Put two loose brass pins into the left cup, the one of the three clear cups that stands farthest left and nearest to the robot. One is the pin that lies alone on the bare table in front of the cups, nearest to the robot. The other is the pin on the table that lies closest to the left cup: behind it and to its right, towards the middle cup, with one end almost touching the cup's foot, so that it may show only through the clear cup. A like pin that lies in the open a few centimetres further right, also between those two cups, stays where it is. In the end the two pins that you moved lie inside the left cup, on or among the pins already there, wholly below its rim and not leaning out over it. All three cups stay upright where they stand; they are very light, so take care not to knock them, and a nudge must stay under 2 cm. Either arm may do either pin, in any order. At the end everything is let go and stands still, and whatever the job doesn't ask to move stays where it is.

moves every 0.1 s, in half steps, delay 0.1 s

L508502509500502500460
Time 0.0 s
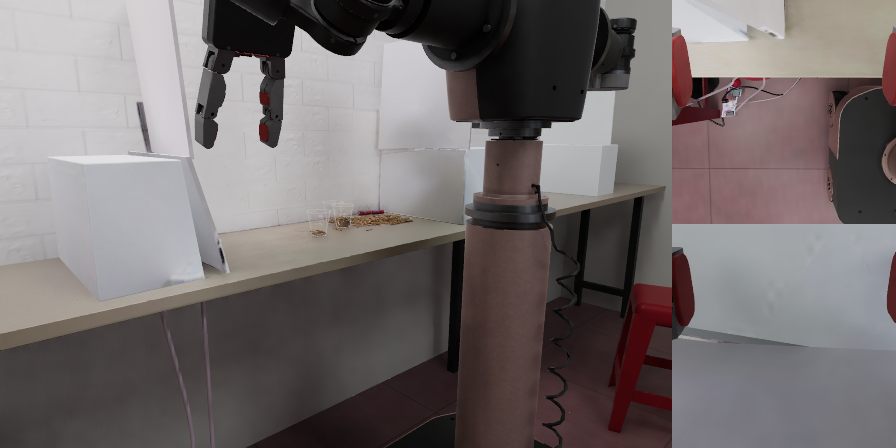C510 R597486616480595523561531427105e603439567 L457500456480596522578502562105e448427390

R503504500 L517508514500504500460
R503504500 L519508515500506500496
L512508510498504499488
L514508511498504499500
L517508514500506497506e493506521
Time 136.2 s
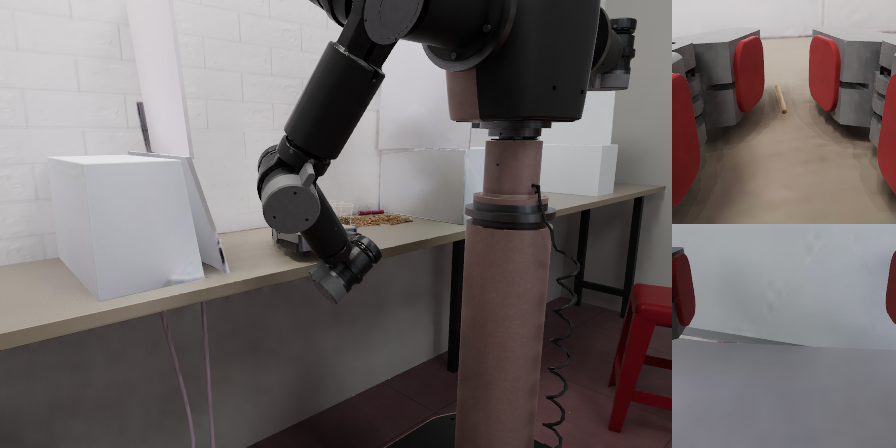C510 R597486615480595523561531427106e603439567 L467557545454508588589503546035e481512420

L500504500
L500504500
L500506500500500500509
L500506500
hold
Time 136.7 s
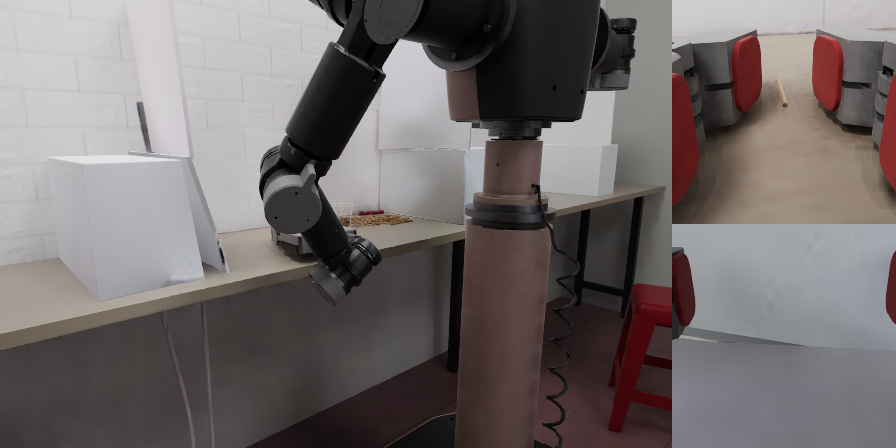C510 R597486615480595523561531427106e603439567 L467559545454508588589503546036e482512421

L498500499500500500505
hold
hold
hold
hold
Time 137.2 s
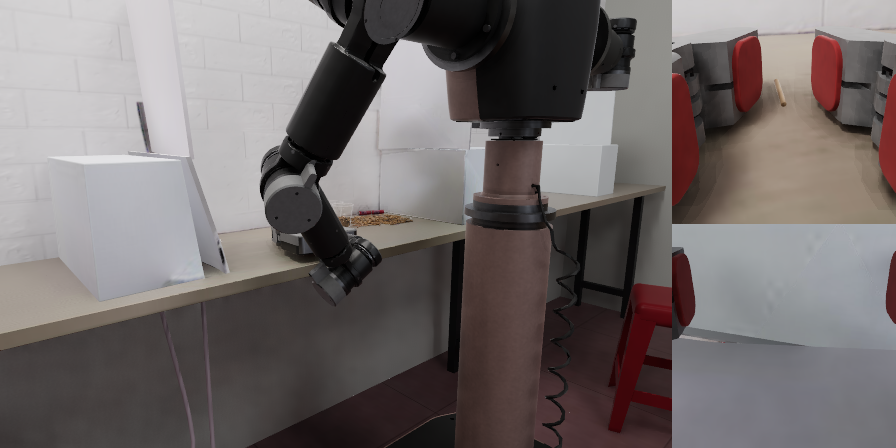C510 R597486615480595523561531427106e603439567 L467559545454508588589503546033e482512421

L500500500500500500506
hold
L500500500500500500506
L500500500500500500505
hold
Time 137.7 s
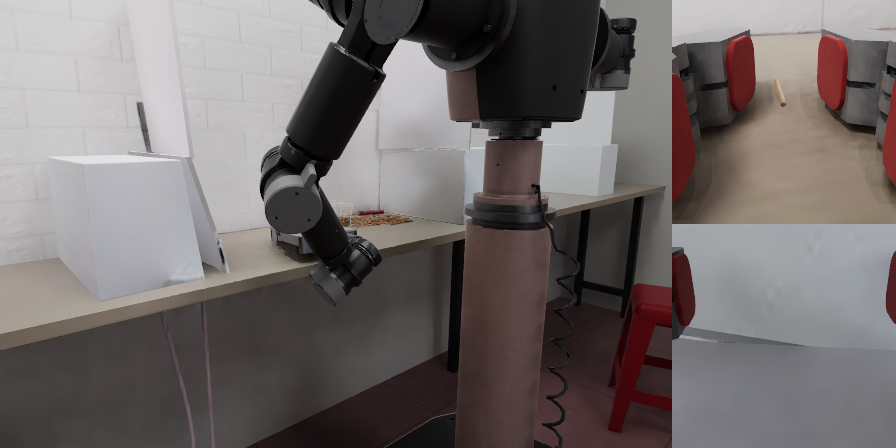C510 R597486615480595523561531427106e603439567 L467559545454508588589503546029e482512421

L500500500500500500507
hold
hold
L500500500500500500506
hold
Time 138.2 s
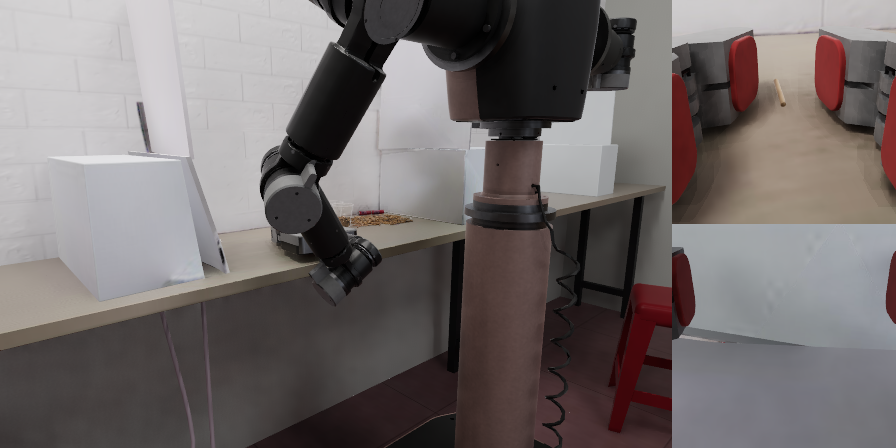C510 R597486615480595523561531427106e603439567 L467559545454508588589503546039e482512421

hold
L500500500500500500507
hold
hold
L500500500500500500507
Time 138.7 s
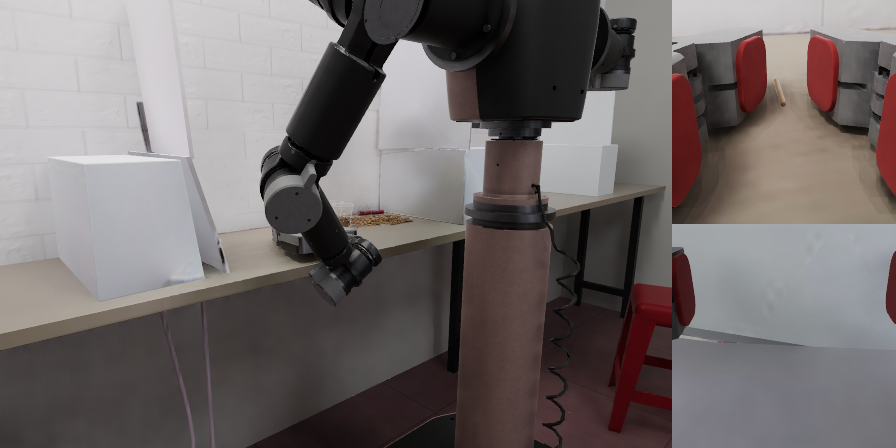C510 R597486615480595523561531427106e603439567 L467559545454508588589503546034e482512421

hold
hold
L500500500500500500511
hold
hold
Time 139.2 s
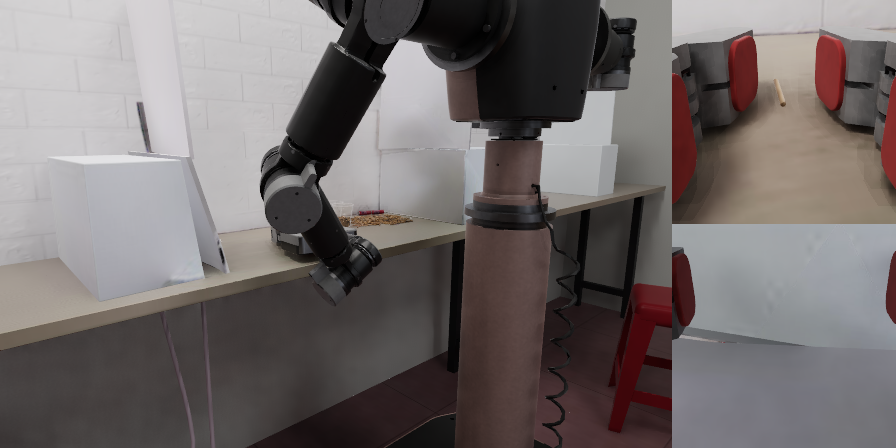C510 R597486615480595523561531427106e603439567 L467559545454508588589503546028e482512421

L500500500500500500511
hold
hold
L500500500500500500510
hold
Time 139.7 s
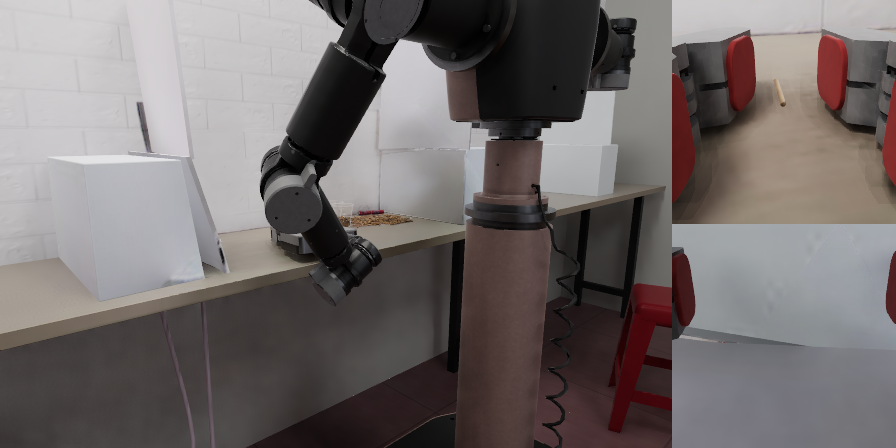C510 R597486615480595523561531427106e603439567 L467559545454508588589503546036e482512421

hold
L502500501500500500510
hold
hold
hold
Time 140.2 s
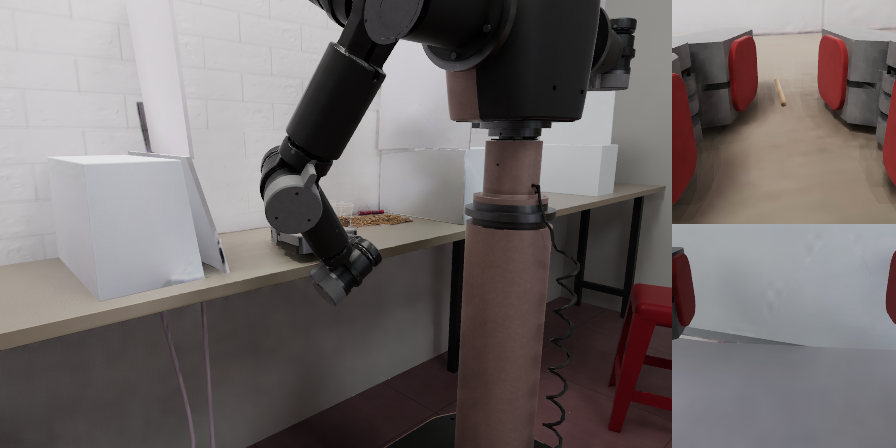C510 R597486615480595523561531427106e603439567 L467559545454508588589503546037e482512421

hold
hold
L500502500500500500473
L500500500500500500476
hold
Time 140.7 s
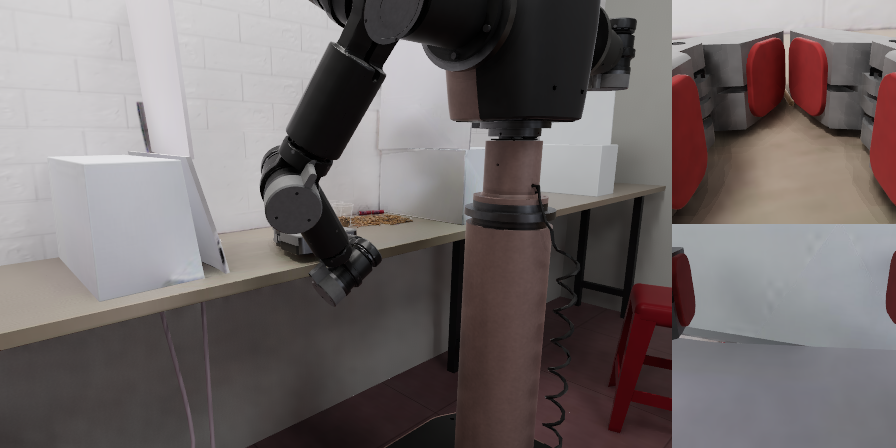C510 R597486615480595523561531427106e603439567 L467559545454508588589503546007e482512421

L500500500500500500506
hold
hold
L500500500500500500506
hold
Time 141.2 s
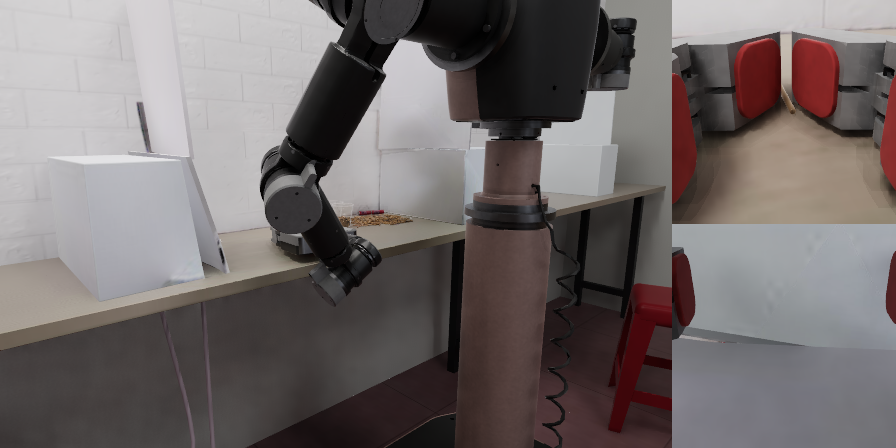C510 R597486615480595523561531427106e603439567 L467559545454508588589503546007e482512421

L500500500500500500506
hold
hold
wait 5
L498494499
L500488500
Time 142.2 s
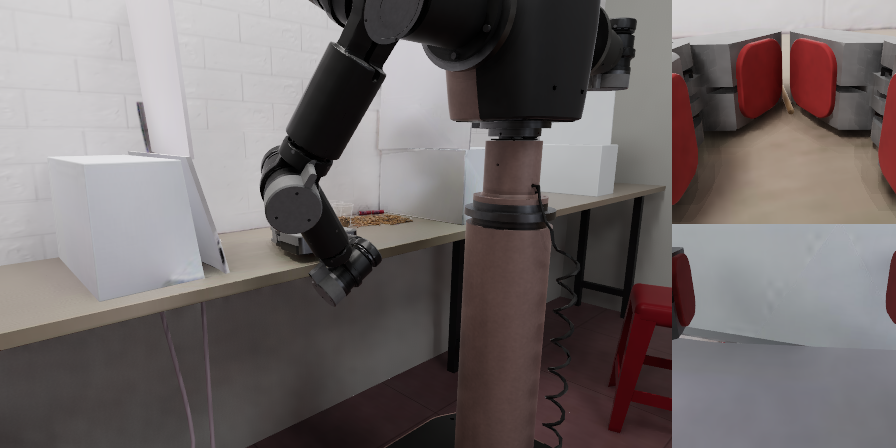C510 R597486615480595523561531427106e603439567 L467559545454508588589502546007e481512421

L500482500
L500480500
L500476500
L500474500
L500476500
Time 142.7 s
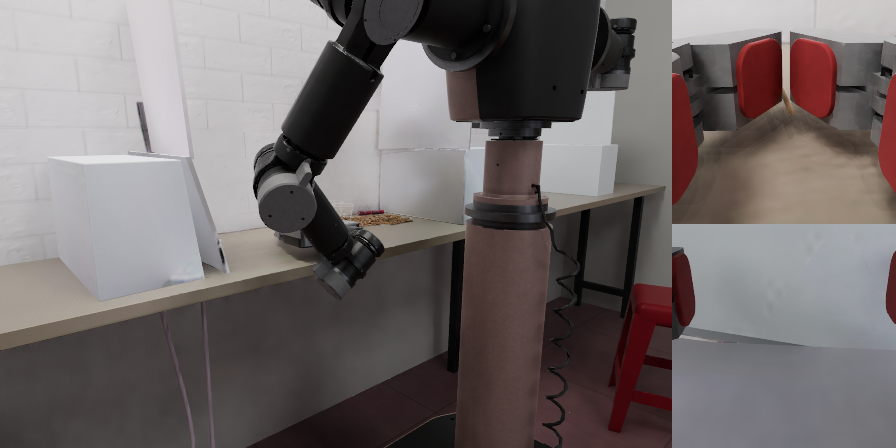C510 R597486615480595523561531427106e603439567 L469555545455509589589503545007e479511420

L500474500
L500472500
L500472500
L502472501
L500482500
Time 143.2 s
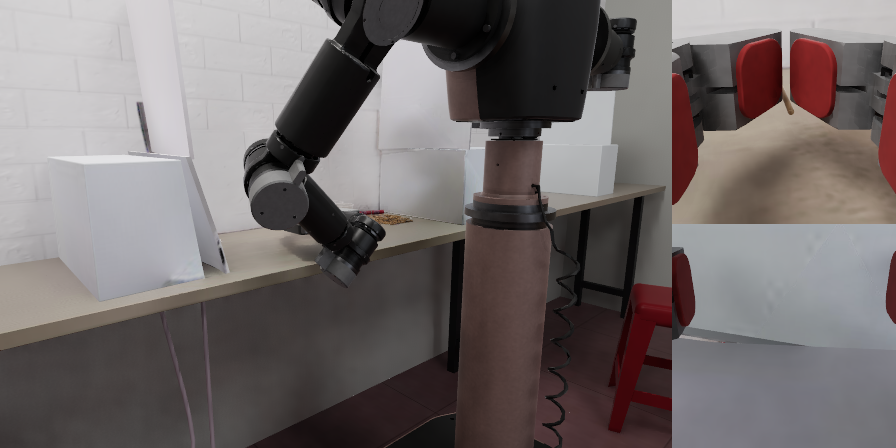C510 R597486615480595523561531427106e603439567 L469548545455509589589503545007e476510418

L503482500
L506476502
L507472504
L506472502
L504476501
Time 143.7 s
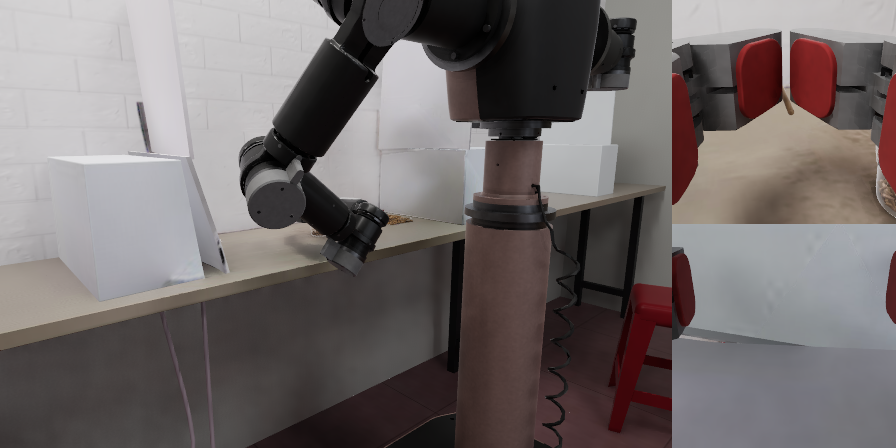C510 R597486615480595523561531427106e603439567 L470541546455509589589503545007e475509418

L513486506500502500500
L524492509500504500500
L526494509500504500500
L526494509500504500500
L522494508
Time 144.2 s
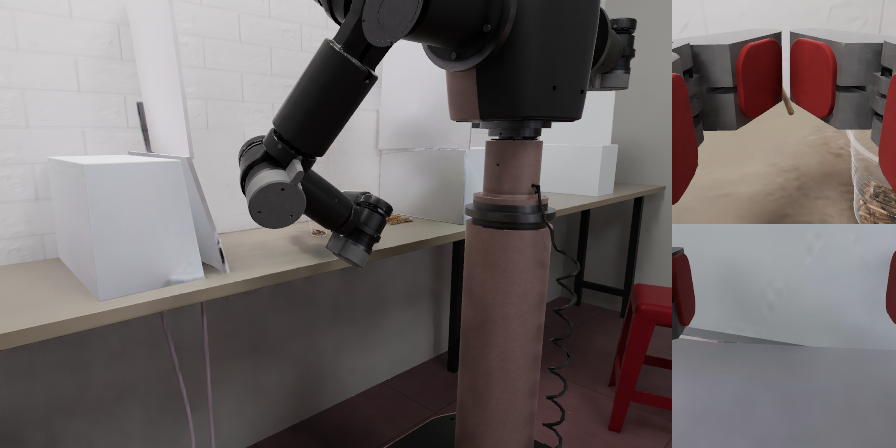C510 R597486615480595523561531427106e603439567 L473538547456509589590503544007e475509419

L522498508500504500500
L525500510
L525500510500504500500
L526500509
L522500508500504500500
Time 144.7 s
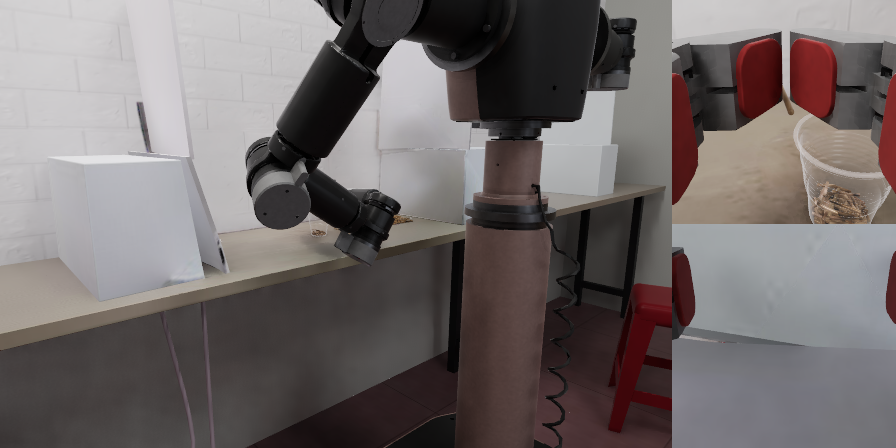C510 R597486615480595523561531427106e603439567 L480537550459509591591502541007e477509421

L516500506e500496510
L512502505
L513500506500502500500
L516500506
L515502504500502500500
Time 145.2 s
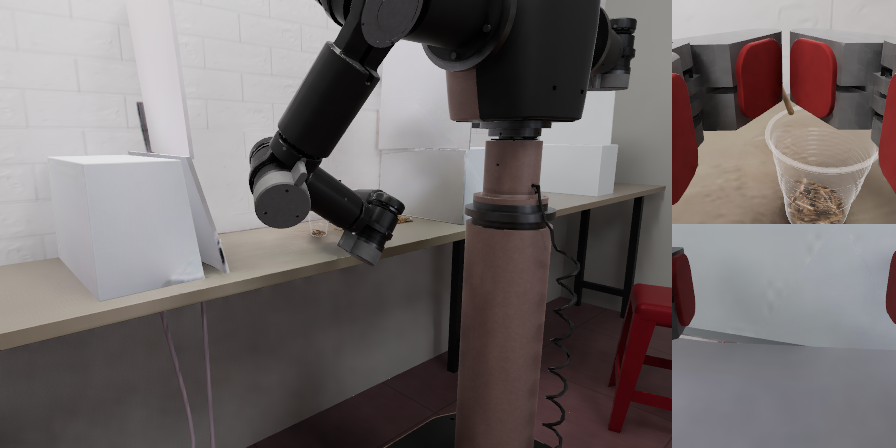C510 R597486615480595523561531427106e603439567 L484537551461509592592503539007e477509423

L515502504
L510500503500502500500
L509500505
L507502504
L506506502
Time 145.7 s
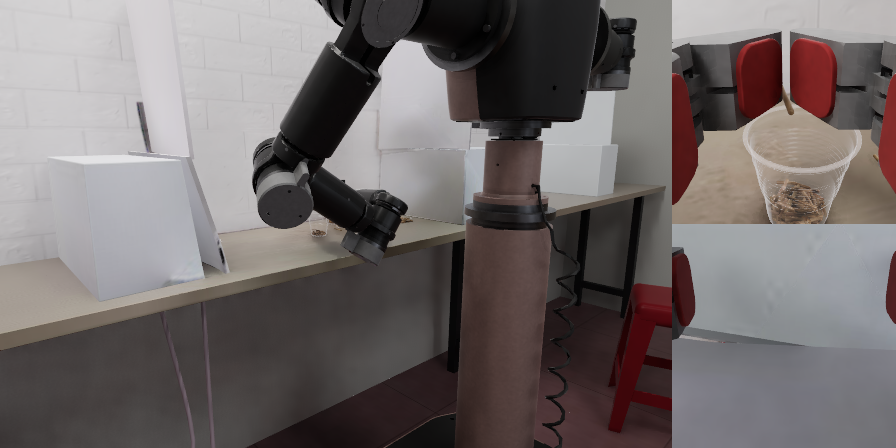C510 R597486615480595523561531427106e603439567 L487537552462508592593503538007e478509424

L504506501500502500500
L504506501
L504504501
L503504503
L503504503
